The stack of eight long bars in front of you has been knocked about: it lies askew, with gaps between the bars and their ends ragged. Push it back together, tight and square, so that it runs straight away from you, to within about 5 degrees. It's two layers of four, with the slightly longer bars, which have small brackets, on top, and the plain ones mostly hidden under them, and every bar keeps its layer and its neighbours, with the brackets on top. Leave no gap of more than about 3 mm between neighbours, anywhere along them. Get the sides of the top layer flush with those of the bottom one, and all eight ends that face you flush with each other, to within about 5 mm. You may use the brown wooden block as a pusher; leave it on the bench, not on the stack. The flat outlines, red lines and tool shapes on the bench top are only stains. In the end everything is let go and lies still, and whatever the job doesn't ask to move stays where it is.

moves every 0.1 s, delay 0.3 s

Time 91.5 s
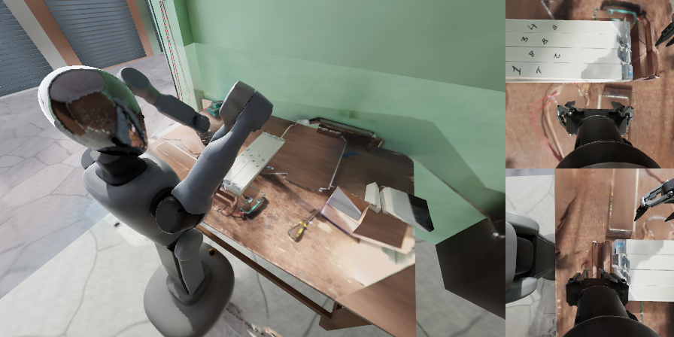C546 R448699400489599507554501584029e497552357 L441708462518598489447501415104e366570450

R542486538502501500515
R545490541502501500521
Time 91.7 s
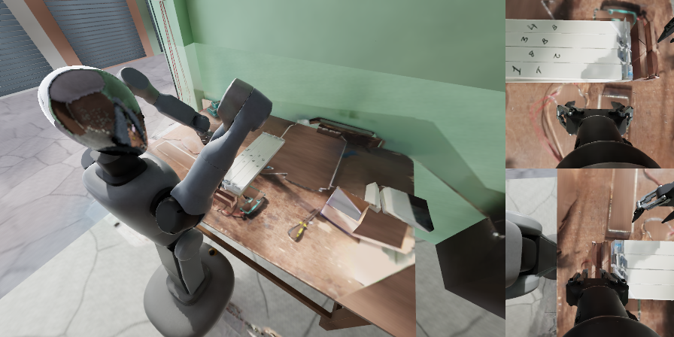C546 R451696402487599506553502585035e497550354 L441708462518598489447501415104e366570450

R546494541502501501514
R553499542502501501522
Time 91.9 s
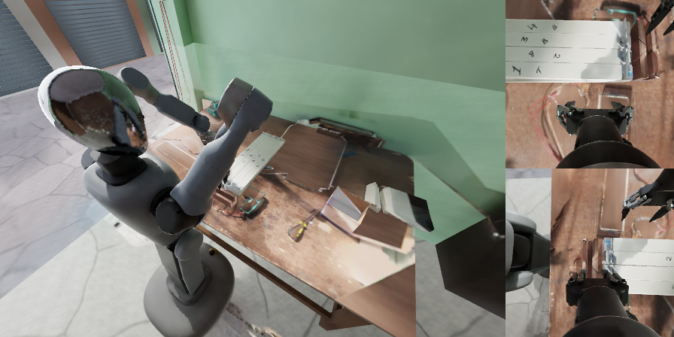C546 R458693408487599507552501585046e497549352 L441708462518598489447501415104e366570450

R560500545502501501516
R566501547502502501524e521527511
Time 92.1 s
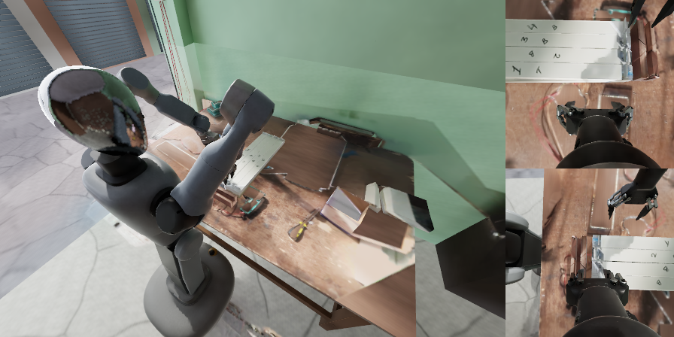C546 R466691415486599507552501585058e498550352 L441708462518598489447501415104e366570450

R570501550502502500517e523532514
R567501550502501501520
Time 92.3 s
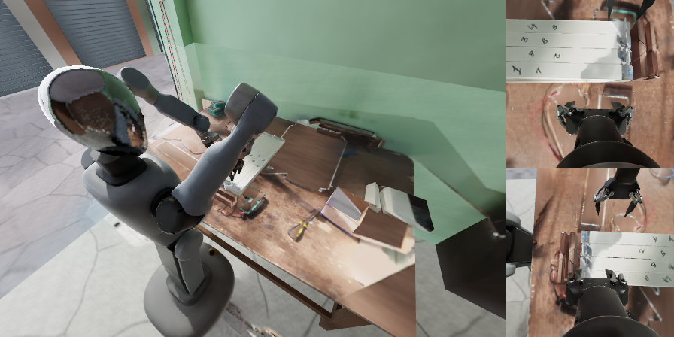C546 R476692423485599508552501586070e501554354 L441708462518598489447501415104e366570450

R564501551503501501512
R556503546503501500510 L500500501
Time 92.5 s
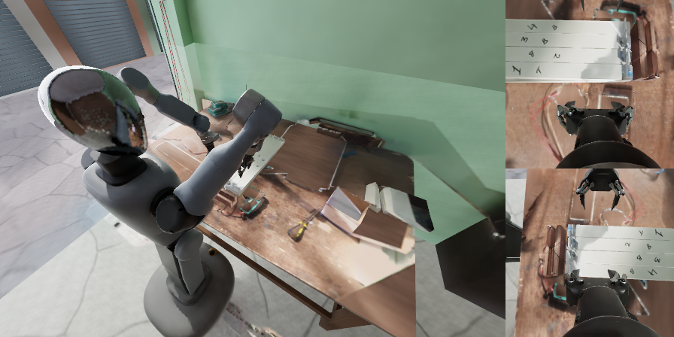C546 R489692431484598508552501585084e505559357 L441708462518598489447501415104e366570450

R548504540502501499505
R538508536e507538522 L511503513
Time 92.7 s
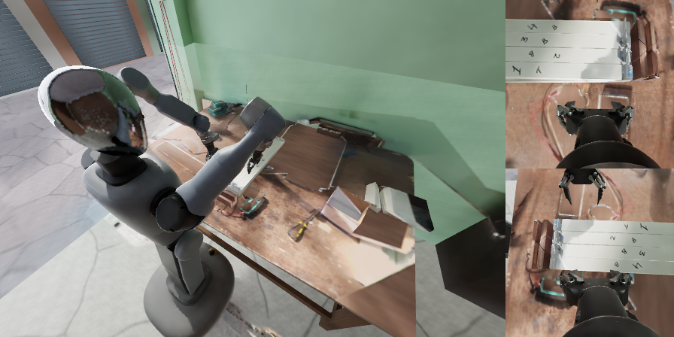C546 R501693440483598509552502586095e508566361 L441708462518598489447501415104e366570450

R534512535502501500500e507543521 L522505525
R528517532 L538508544
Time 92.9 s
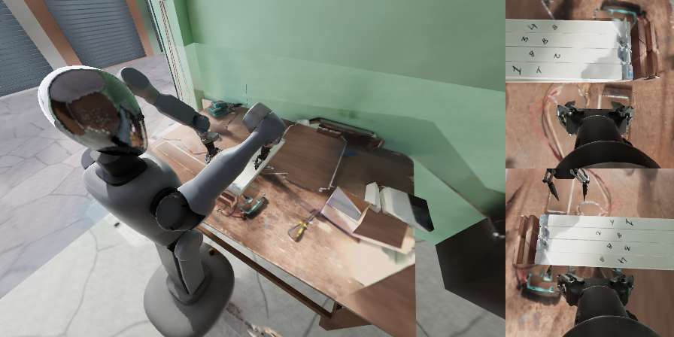C546 R511694448482598510552501586101e509572366 L441708462518598489447501415104e366571450

R528520529 L548509556500501499500
R521522525 L555510564e543554511
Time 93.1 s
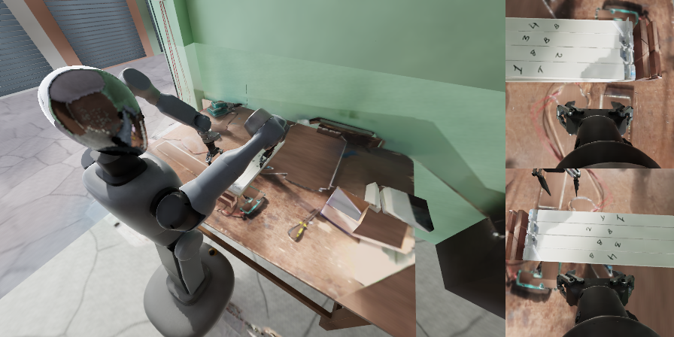C546 R518696455482598510551501586102e510580371 L443709465518598489447500415104e369573451

R517523520 L558509567e546565507
R510527517 L554508558
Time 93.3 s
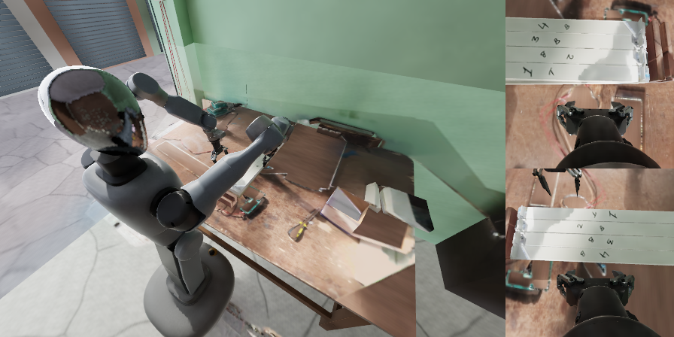C546 R523700460481598510552501585102e510588375 L451711473517598487446499416104e376578452

R504531517e493543513 L549507551
R497523513e495532509 L534502533
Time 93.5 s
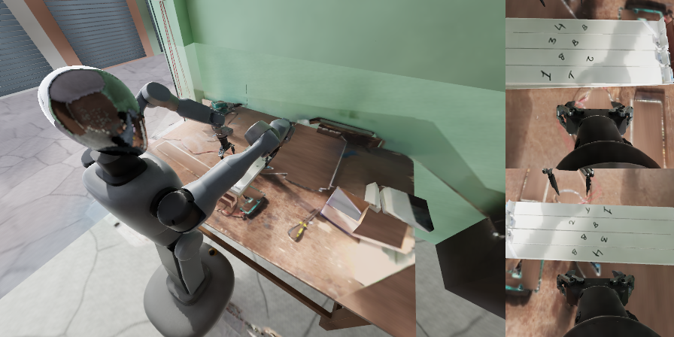C546 R526705465482598510552501585102e508596380 L461713485517598487445498417104e385589454

R495512511 L523499517
R495502509 L515497504
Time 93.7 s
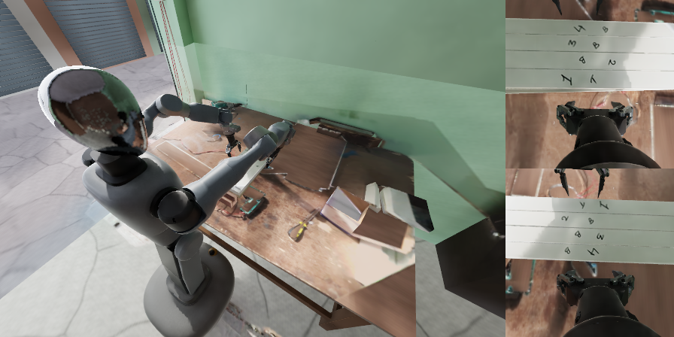C546 R527711468482598511552500585102e507604383 L471716494517598486445498416104e395602453

R493499508 L513499496e506511497
R492499507 L511500493e504509498
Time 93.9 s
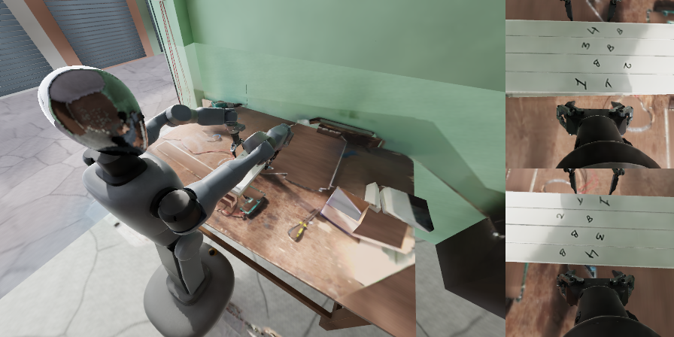C546 R526716470482598511552500585102e506610385 L477716499518598488446499416104e402611450

R492499507 L512500492
R494499506 L508500495
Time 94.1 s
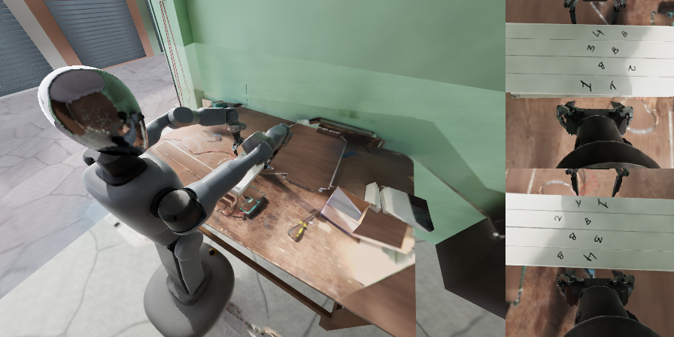C546 R525716471482598511552500585102e505611386 L479716500518598489446501416104e404613449

R495499505 L508499494
R496499504 L507499494
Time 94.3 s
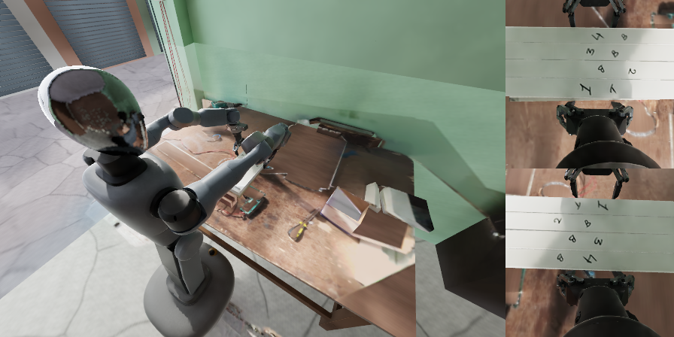C546 R523716472482598511552500585102e504611386 L481716499518598489446500416104e404614449

R498499503 L506499495
R498499502e502503498 L506500495
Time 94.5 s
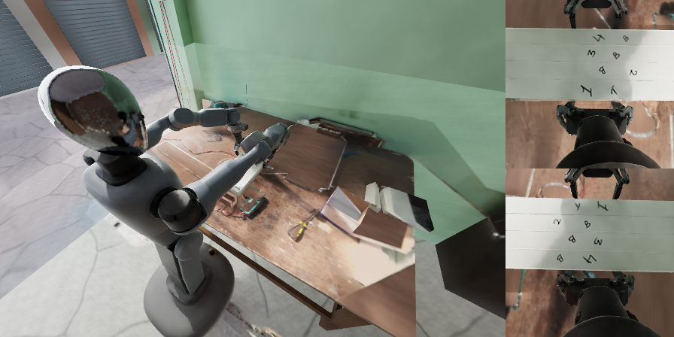C546 R523716473483598511552500585102e503611387 L481716500518598489447500415104e405615449

R498499502 L506500495
R497499502 L506500495
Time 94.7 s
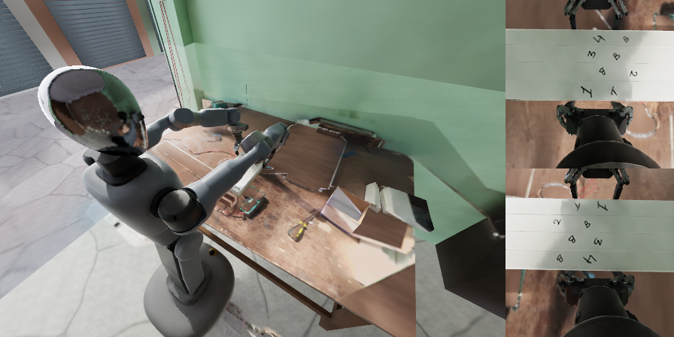C546 R522716473483598511553500585102e503611387 L481716500518598489447500415104e405615449

L504500495
L504500496
